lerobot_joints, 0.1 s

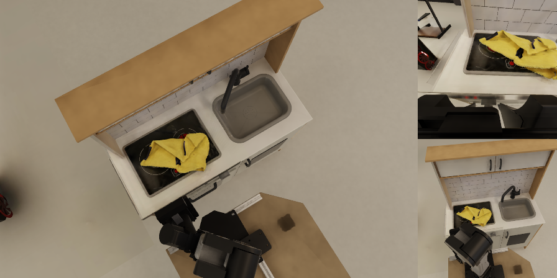R joints 42 91 6 41 33 26, 228 98 -37, 81 -2 -59, 1 -100 4, 58. Camera 131 33 1182, 20 -12 -97, -51 -86 0
{"j1.pos": 41.5, "j2.pos": 91.4, "j3.pos": 5.5, "j4.pos": 40.8, "j5.pos": 33.2, "j6.pos": 25.8, "grip.pos": 79}

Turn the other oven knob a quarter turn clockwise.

{"j1.pos": 44.6, "j2.pos": 74.9, "j3.pos": 5.3, "j4.pos": 26.8, "j5.pos": 36.2, "j6.pos": 27.6, "grip.pos": 78}
